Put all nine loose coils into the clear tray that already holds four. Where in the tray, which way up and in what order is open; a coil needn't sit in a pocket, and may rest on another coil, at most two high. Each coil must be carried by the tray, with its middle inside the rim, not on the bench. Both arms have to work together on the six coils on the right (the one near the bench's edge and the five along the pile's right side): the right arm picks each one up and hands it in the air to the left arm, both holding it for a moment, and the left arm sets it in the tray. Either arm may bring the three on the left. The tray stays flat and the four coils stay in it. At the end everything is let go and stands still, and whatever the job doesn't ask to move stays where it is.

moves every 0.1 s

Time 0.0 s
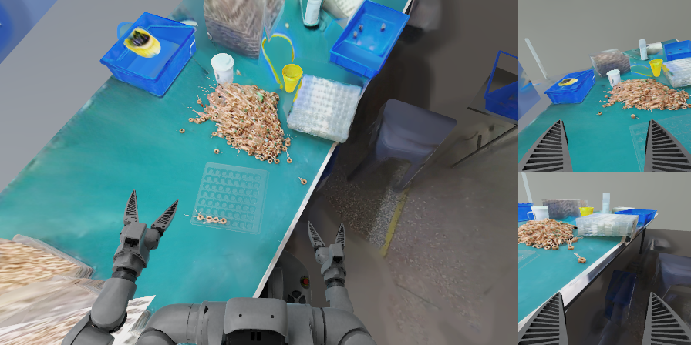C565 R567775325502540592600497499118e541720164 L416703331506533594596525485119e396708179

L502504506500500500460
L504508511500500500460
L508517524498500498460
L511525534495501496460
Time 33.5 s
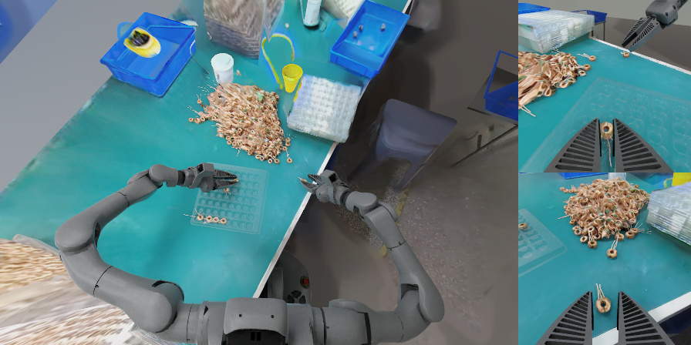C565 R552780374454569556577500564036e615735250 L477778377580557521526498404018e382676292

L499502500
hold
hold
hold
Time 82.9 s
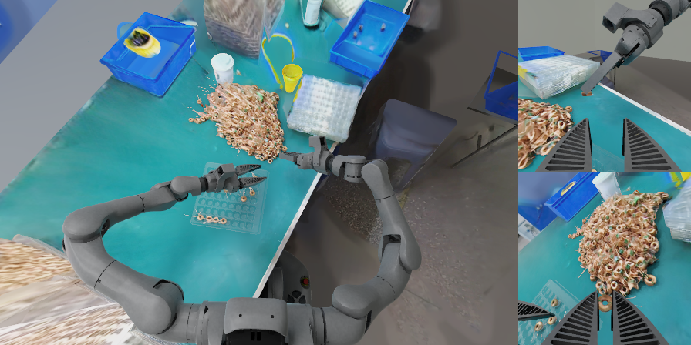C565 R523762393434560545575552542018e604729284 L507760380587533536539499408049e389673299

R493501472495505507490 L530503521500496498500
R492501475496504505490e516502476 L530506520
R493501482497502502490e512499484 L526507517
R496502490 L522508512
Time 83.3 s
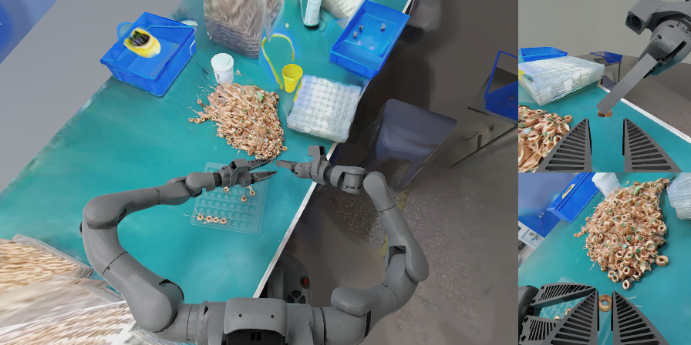C565 R520762384432558545573558536018e608731277 L518762386587533537540498408049e397674307

R497500496 L516505509
R498500499 L511503507
L506500505
L502498503
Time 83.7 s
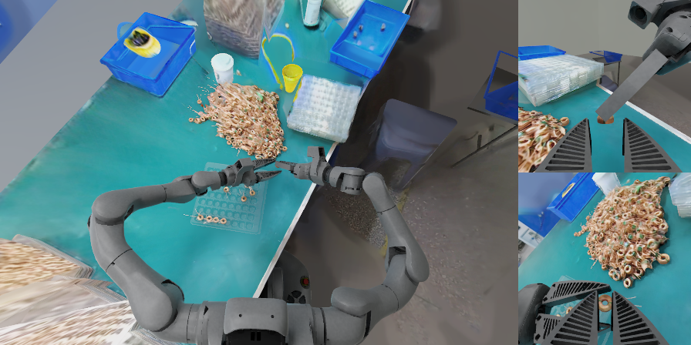C565 R519762384432558545573558536018e608731276 L521764388587533537540498408049e401676310

L500497503
L500497503
L500497503
L500497503
L500498502
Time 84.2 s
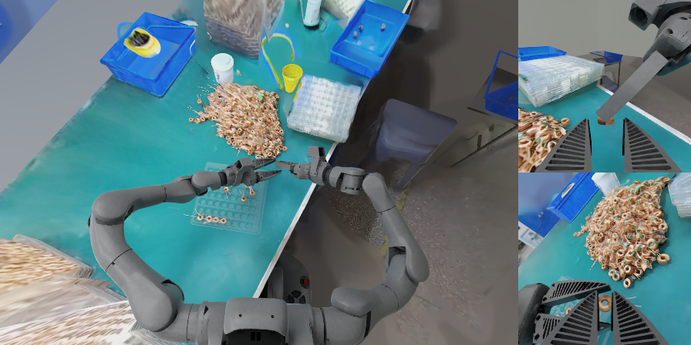C565 R519762384432558545573558536018e608731276 L521763388587533537540498408049e401676310

L500498502
hold
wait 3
L500500500500500500492
L500500500500500500492
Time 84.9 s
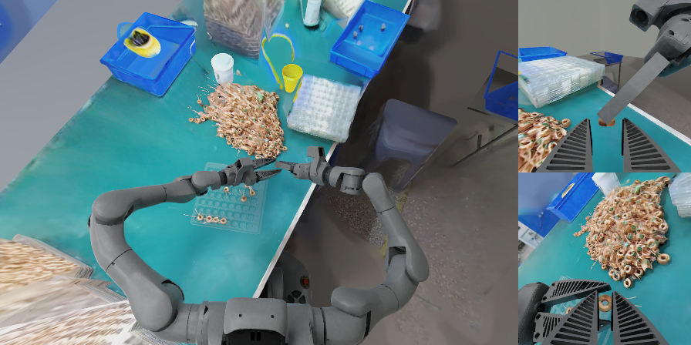C565 R519762384432558545573558536018e608731276 L521763388587532538540498409046e401676310

L500500500500500500484
L500500500500500500484
L500500500500500500484
L500500500500500500484
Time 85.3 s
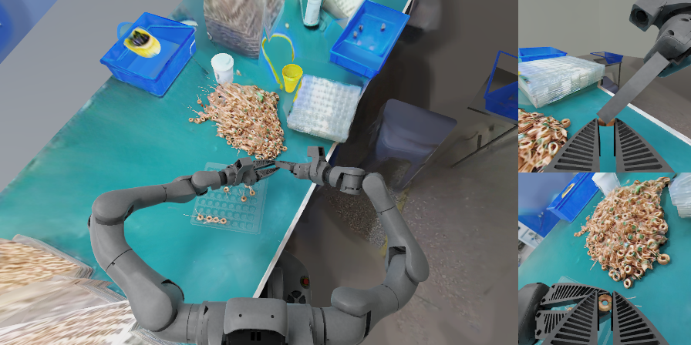C565 R519762384432558545573558536018e608731276 L521763388587532538540498409020e401676310

L500500500500500500486
L500501500500500500488
L500501500500500500492
L500501500500500500492
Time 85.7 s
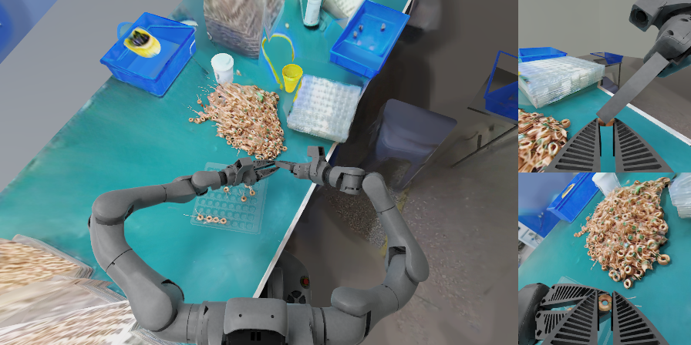C565 R519762384432558545573558536018e608731276 L522763388587532538540498409019e401676310

L500500500500500500492
hold
hold
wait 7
R501500499500500500514
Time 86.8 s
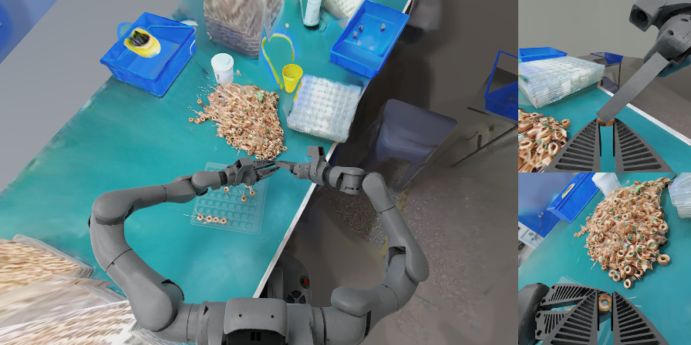C565 R519762384432558545573558536019e608731276 L522763388587532538540498409019e401676310

R501500499500500500510
R500500500500500500508
hold
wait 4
R504495504 L493501498
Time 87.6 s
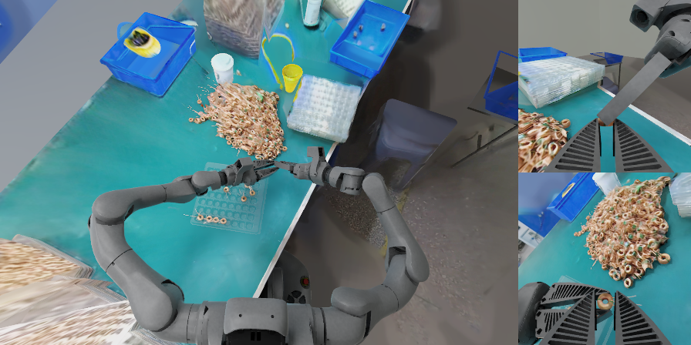C565 R519762384432558545573558536026e608730277 L521763389587532538541498409019e400676310

R508491506502500500500 L487501496
R511492513505496497500 L477502492500502502490
R516496519508494494500 L470502491499503503490
R513498520509492494500 L466504493498503505490
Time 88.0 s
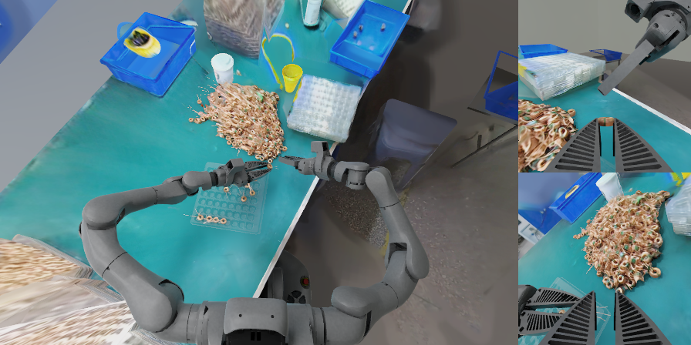C565 R525760390433558546574551544027e607728280 L511764386587535536539498408019e396674306

R511501519509492494500 L465505494498503505490
R509504518509492493500 L466505496499503505490
R507504517509492493500e502489507 L467507497499503505490
R506505519510491493500e502490506 L469509497498504505490
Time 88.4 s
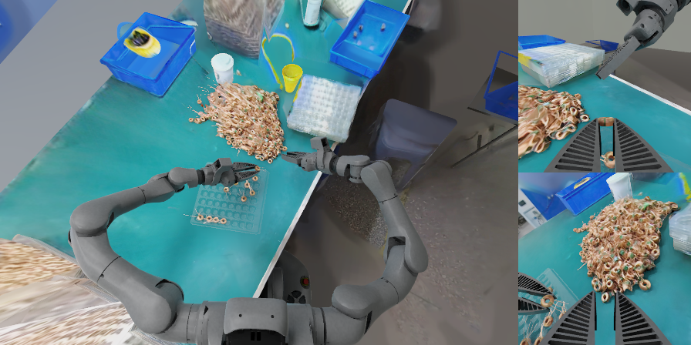C565 R528764396433560544572537559027e606726283 L499767385586541531535498406019e391672301

R510503524513491493500 L469511497498503505490
R508506524513490492500 L471514498498503505490
R507510523513490491500 L472516497498503505490
R504511525514489492500 L477520497499502504490
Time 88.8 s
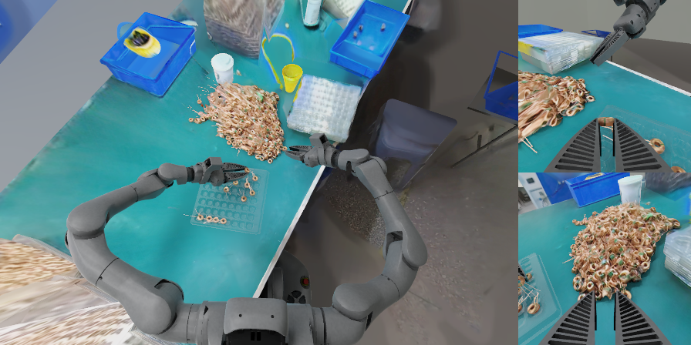C565 R533769405435561545566517573027e606724286 L488772385584547527532498405019e390672300

R502516526515489492500 L483522497
R499518523511492494500 L491518496
R496519519507494496500 L497515496
R495514513504497498500 L500509496
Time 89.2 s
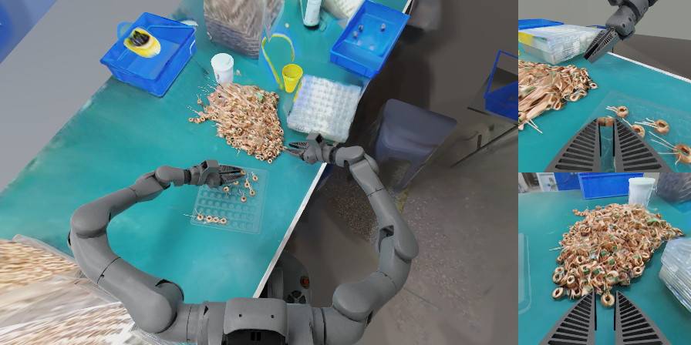C565 R533778413435561546559502581027e602726289 L484778385583548527532498405019e390675301

R494509508 L501504496
R497505503 L501500497
R499503501 L502500497
R500502501 L502500497
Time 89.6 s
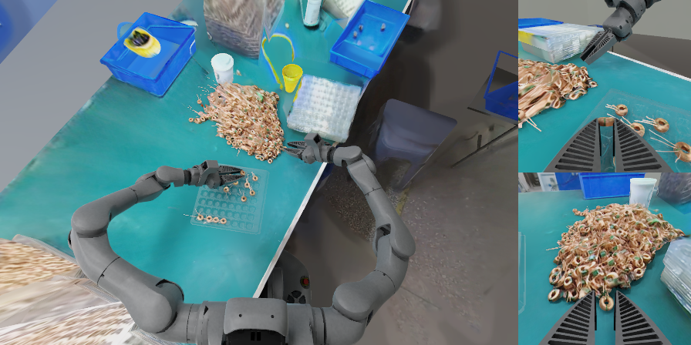C565 R532779414435560546558501581027e600727290 L484778385583548527532498405019e390675301

R500502501 L502500497
R501502501 L501500498
R501502501
hold
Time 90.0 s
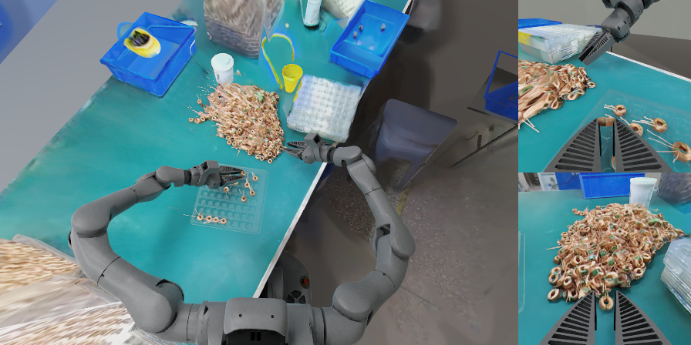C565 R532779414435560546558500581027e600727290 L484778384584548527531498405019e390675301

hold
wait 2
R500502500 L500500500500500500520
R499503501 L500500500500500500520
R498505501 L500500500500500500515
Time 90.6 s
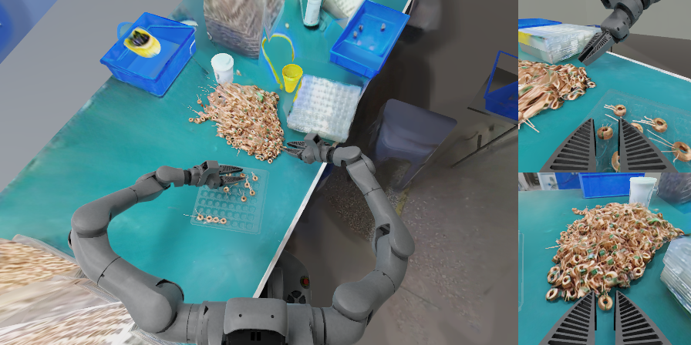C565 R532780415435560546558500581027e600728290 L484778384583548527531498405035e390675301

R498503500
R499503500
R499504501 L500498500
R498505501 L500497500
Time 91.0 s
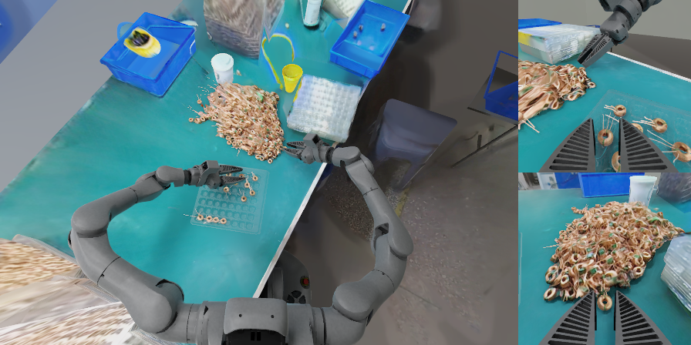C565 R532781415435561546558500581027e599728290 L484778384584548527531499405037e390675301

R498503500
R498503500
R498505500 L499499499
R498505500
